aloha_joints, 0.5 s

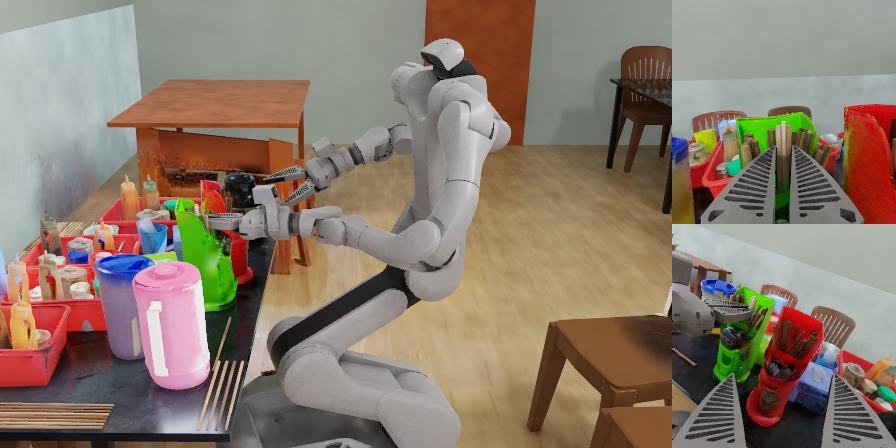R joints -156 6 6 -168 -21 -23 18, 106 -257 243, 93 1 -37, 13 -94 32, 119. L joints 59 36 70 -115 -36 3 40, 327 -119 233, 87 -48 -5, -49 -87 -4, 17. Base. Camera 509 1681 871, -27 -90 -34, -96 29 0
[1.024, 0.632, 1.225, -1.999, -0.629, 0.048, 0.704, 0.14, -2.726, 0.102, 0.096, -2.935, -0.368, -0.401, 0.306, 0.99, 0.000, 0.000, 0.000]

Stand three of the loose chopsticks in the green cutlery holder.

[1.025, 0.627, 1.225, -1.999, -0.626, 0.052, 0.709, 0.24, -2.726, 0.102, 0.096, -2.935, -0.368, -0.401, 0.306, 0.99, 0.000, 0.000, 0.000]
